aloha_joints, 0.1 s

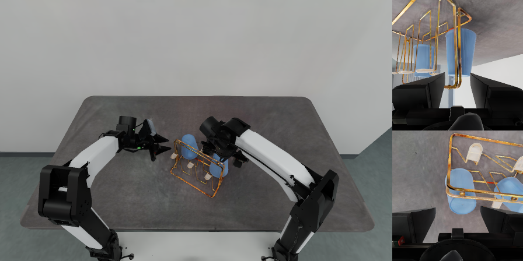R joints 42 100 96 -75 16 65, 298 -96 185, 31 -8 -95, 40 91 5, 77. L joints -6 94 66 -25 50 48, 375 127 155, 27 -80 -53, 95 32 -1, 39. Camera -93 2 823, 63 1 -78, 1 -100 0
[-0.108, 1.640, 1.149, -0.443, 0.881, 0.841, 0.44, 0.731, 1.752, 1.680, -1.317, 0.286, 1.130, 0.87]

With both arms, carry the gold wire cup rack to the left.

[-0.108, 1.640, 1.149, -0.443, 0.881, 0.841, 0.44, 0.800, 1.603, 1.510, -1.173, 0.391, 1.042, 0.88]
